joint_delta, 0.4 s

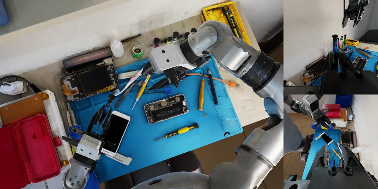R joints -81 -73 58 -1 59 25 70, 265 -68 222, -10 76 -64, 99 11 -4, 36. L joints 12 38 -13 -43 -20 7 -13, 237 49 169, 73 -68 0, -68 -72 -16, 12. Camera 131 -5 867, 16 -6 -99, -32 -95 0

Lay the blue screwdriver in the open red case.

R458518528534453553512501 L545539601428388604535488
